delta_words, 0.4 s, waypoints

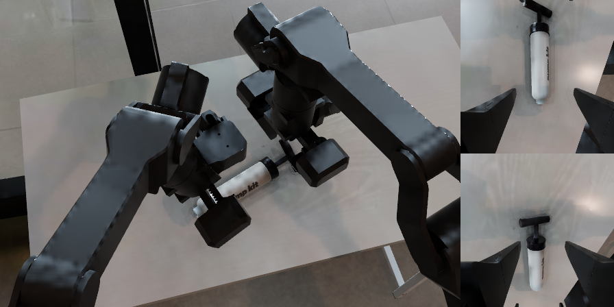R 83 682 357, 1 100 -3, 55 -3 -84, 60. L -28 681 290, 29 94 16, 54 -2 -84, 77. Camera 759, 0 89 46, 100 0 0

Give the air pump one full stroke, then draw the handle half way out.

R left 3 down 9 away 6 tipaway 0 close 10 L down 9 away 6 tipaway 0 close 8
